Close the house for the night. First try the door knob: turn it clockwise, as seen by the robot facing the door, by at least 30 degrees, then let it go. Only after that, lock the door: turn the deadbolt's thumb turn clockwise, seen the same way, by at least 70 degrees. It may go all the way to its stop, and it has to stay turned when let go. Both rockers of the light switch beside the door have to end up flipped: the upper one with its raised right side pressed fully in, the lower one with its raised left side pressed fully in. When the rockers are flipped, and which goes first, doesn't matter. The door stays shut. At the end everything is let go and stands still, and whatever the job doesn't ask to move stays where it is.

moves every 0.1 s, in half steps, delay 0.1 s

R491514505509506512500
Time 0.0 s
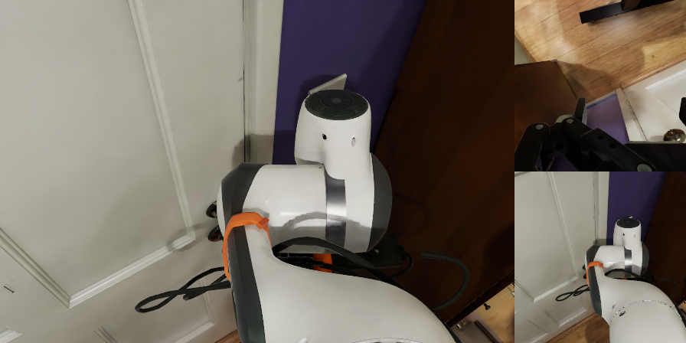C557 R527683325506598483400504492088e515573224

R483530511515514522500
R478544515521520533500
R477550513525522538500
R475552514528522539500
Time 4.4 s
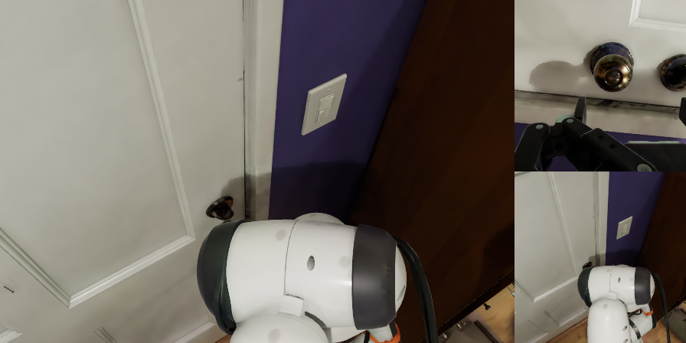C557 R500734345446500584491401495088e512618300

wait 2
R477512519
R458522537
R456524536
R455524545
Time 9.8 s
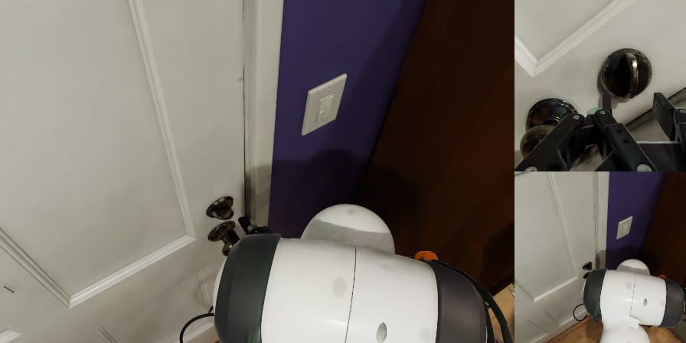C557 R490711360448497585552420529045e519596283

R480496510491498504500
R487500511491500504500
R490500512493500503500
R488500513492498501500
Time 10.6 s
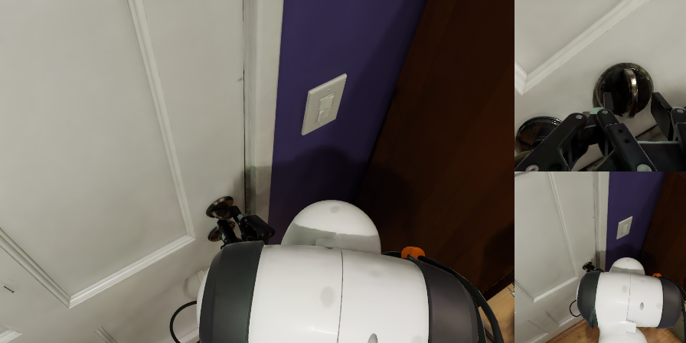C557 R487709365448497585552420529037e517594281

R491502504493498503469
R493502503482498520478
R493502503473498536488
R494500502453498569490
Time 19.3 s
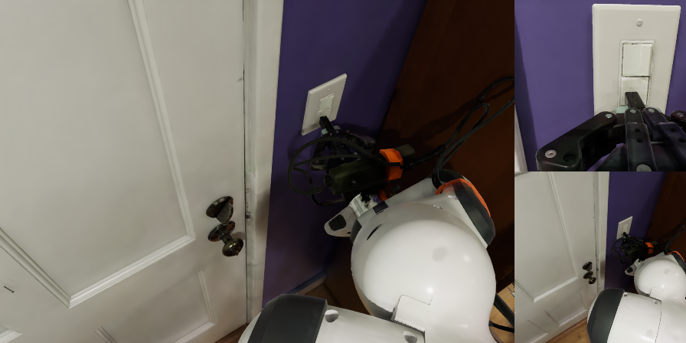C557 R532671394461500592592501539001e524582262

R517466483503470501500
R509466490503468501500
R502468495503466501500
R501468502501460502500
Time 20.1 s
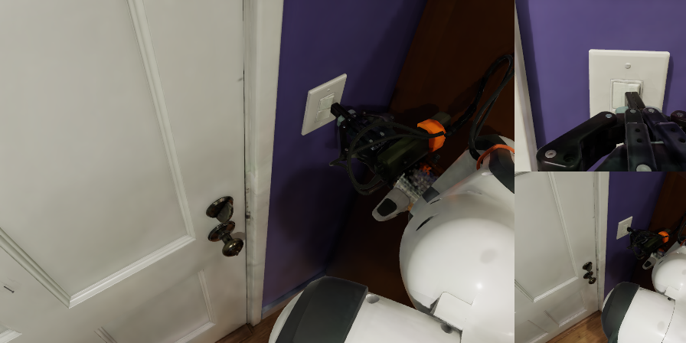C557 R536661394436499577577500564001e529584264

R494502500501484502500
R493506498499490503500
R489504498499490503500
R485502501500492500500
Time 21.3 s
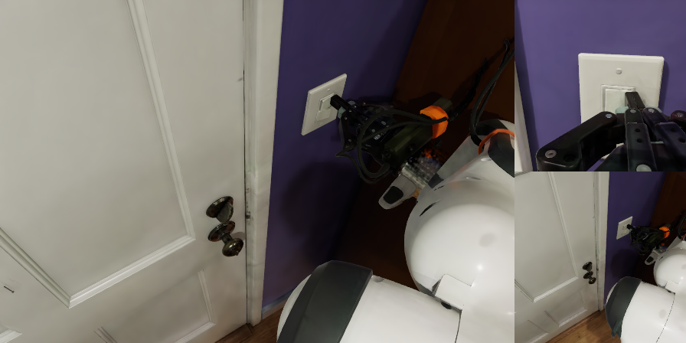C557 R536660398432499573573501568000e531587268

R471500513500494500500
R471500513500494500500
R471500513500494500500
R471500513500494500500
R471500513500494500500
R471500513500494500500
R471500513500494500500
R480500499500494500500
R489500483500494500500
R505504457500492500540
R518506435500492500540
R524506427500494500540
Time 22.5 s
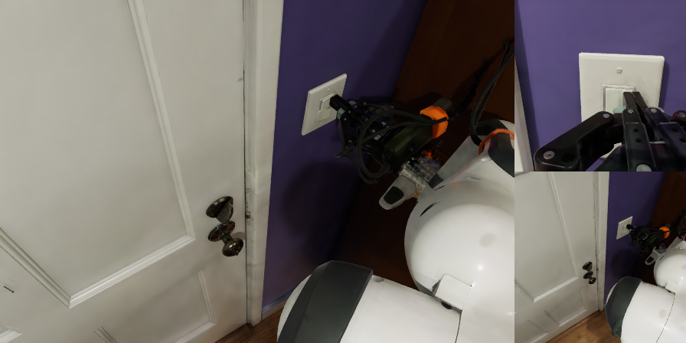C557 R536661397431499573573501569009e531587268

R528506421501496502540
R520504424503496501540
R513500427502494499540
R507498433502494499540
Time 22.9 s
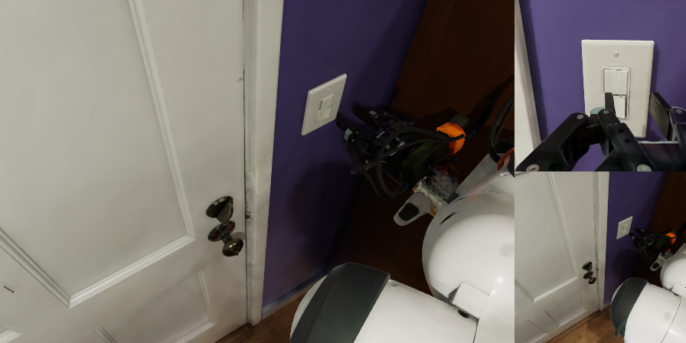C557 R542663391432499573573502568044e533587267

R501494440504494499540
R495492448504494499531
R493494453503494497522
R493494453503494497513
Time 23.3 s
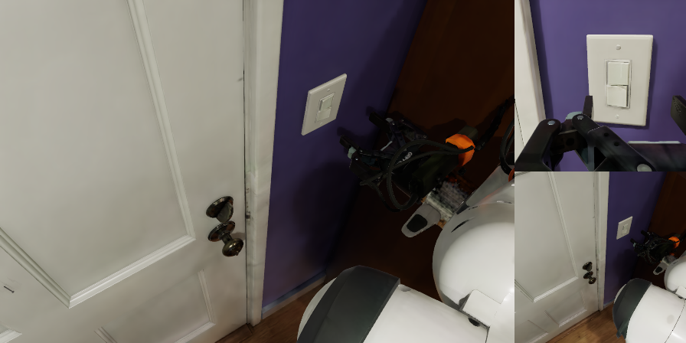C557 R544664386431499573573503569080e534587266

R495494453504494499500
R498494449504494499500
R499496451504496499500
R496494456
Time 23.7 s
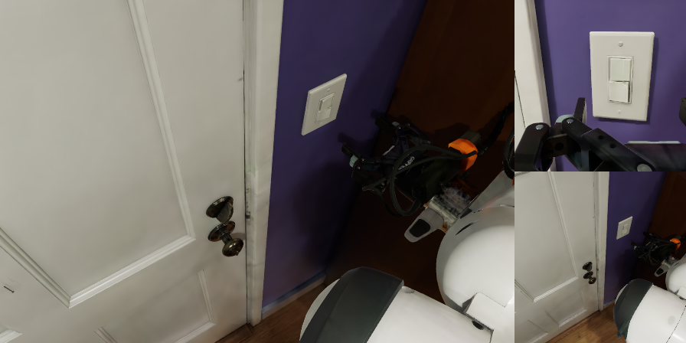C557 R545665384431499573572502569088e534586265

R491492460504494499500
R488490464504494499500
R487488466504494499500
R487488466504494499500
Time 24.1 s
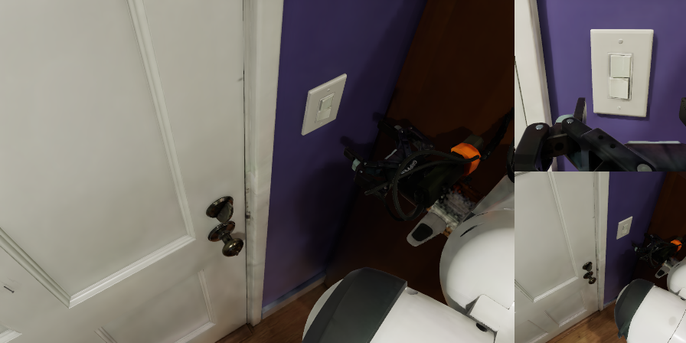C557 R546665383431499573573502569088e534586265

R487490466504494499500
R491490471
R495492481
R496496491
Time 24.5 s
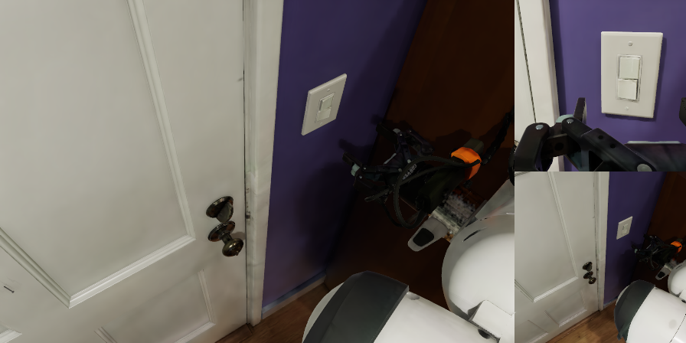C557 R545664380430499571571501570088e534585264

hold
hold
R501502504
R501502504
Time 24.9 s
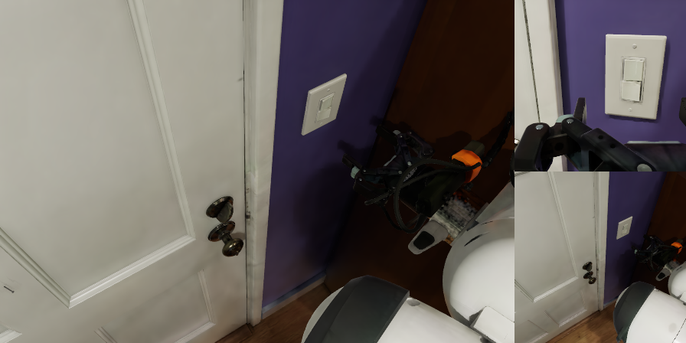C557 R544664379429498571571501571088e534585263

R501502504
R501502504
R501502504
R501502504
R501502504
R501502504
R501502504
R501502504
R501502504
R501502504
R501502504
R501502504
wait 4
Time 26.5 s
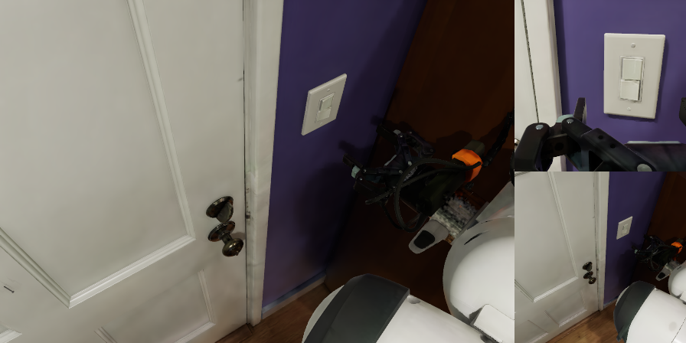C557 R545664379429499571571500571088e534585263

hold
hold
hold
hold
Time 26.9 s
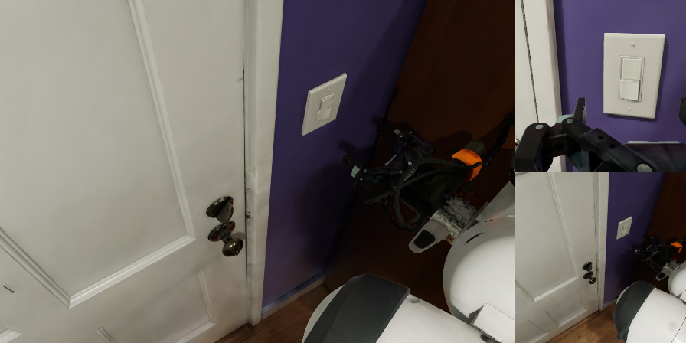C557 R545664379429499571571500571088e534585263

hold
hold
hold
hold
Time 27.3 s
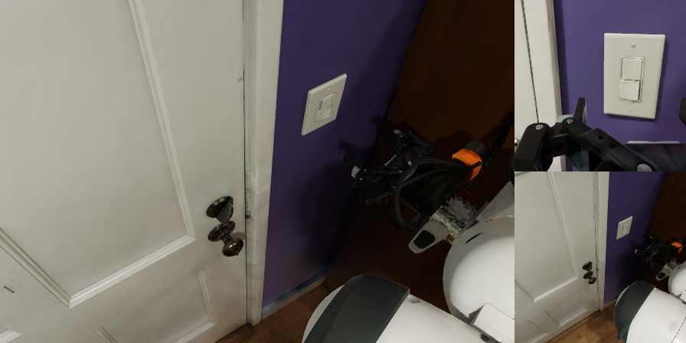C557 R545664379429499571571500571088e534585263

hold
hold
hold
hold
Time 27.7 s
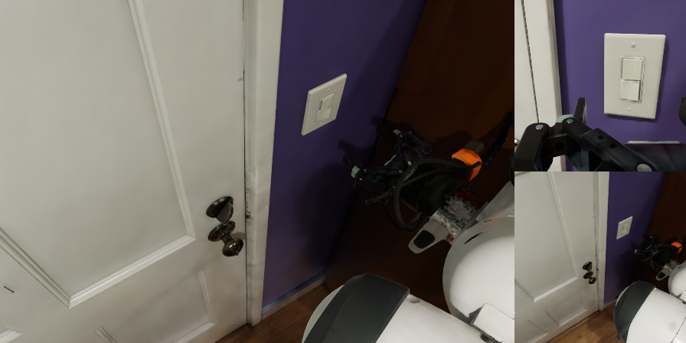C557 R545664379429499571571500571088e534585263

done
